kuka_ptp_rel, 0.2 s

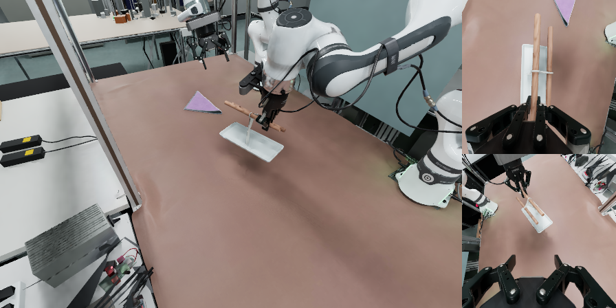R joints 11 5 12 -102 28 110 -57, 515 -182 369, -10 44 -89, 94 -25 -23, 88. L joints -14 13 -20 -103 -12 117 41, 502 151 279, -14 -23 -96, -92 -34 22, 15. Camera 930 623 726, -38 -63 -68, -86 51 0

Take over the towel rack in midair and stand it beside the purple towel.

R: PTP_REL {A1 0.52, A2 2.35, A3 1.10, A4 0.97, A5 1.66, A6 0.89, A7 -5.02}
L: PTP_REL {A1 -1.67, A2 3.30, A3 -1.02, A4 4.60, A5 1.63, A6 -2.31, A7 2.30}
L: GRIP(0.0)
